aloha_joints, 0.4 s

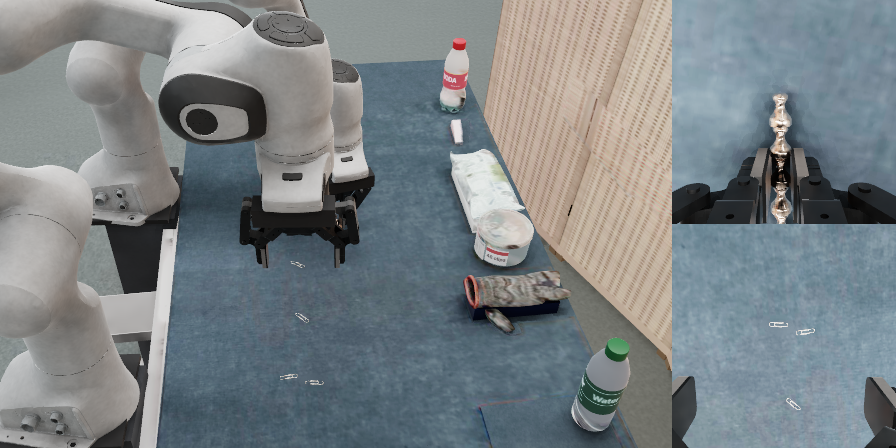R joints -1 -41 -1 -153 1 113 45, 333 -256 308, 1 2 -100, -100 3 -1, 85. L joints -4 12 -10 -154 7 166 10, 394 143 21, 0 0 -100, -97 -25 0, 11. Camera 355 -938 983, 2 74 -67, 100 -3 0
[-0.070, 0.214, -0.168, -2.687, 0.121, 2.898, 0.181, 0.13, -0.017, -0.716, -0.012, -2.669, 0.009, 1.964, 0.791, 1.00]

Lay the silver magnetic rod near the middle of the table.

[-0.100, 0.070, -0.273, -2.621, 0.031, 2.686, 0.141, 0.00, -0.017, -0.716, -0.012, -2.669, 0.009, 1.964, 0.791, 1.00]
